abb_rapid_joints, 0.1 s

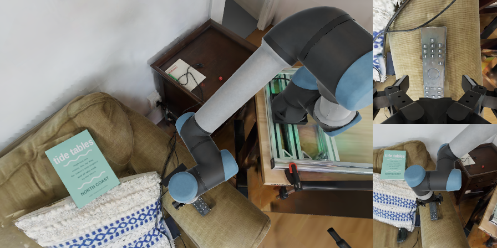R joints -148 -59 106 -128 -93 78, 399 389 262, -10 -13 -99, -71 -69 17, 85. Camera 412 562 1165, 3 -46 -89, -100 -7 0
MoveAbsJ [-148.2,-58.9,106.5,-128.5,-93.1,77.8], vmax, fine, tool0;
g_MoveTo 84.9;

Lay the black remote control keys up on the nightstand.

MoveAbsJ [-147.6,-54.0,104.3,-127.5,-94.4,78.7], vmax, fine, tool0;
